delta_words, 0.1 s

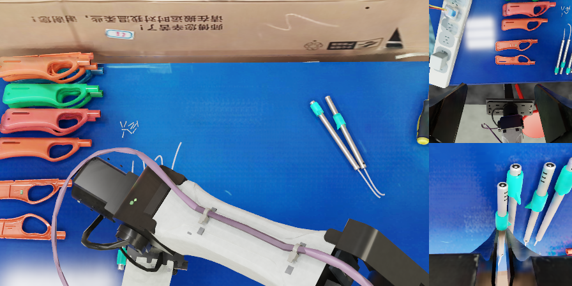R -74 793 189, -6 100 4, -99 -6 11, 8. L -354 500 237, 2 89 46, 100 0 -4, 87. Camera 817, 0 93 36, 100 0 0

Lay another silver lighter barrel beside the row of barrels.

R right 7 down 2 near 5 tipnear 1 ccw 1 tipright 2 close 8 L right 0
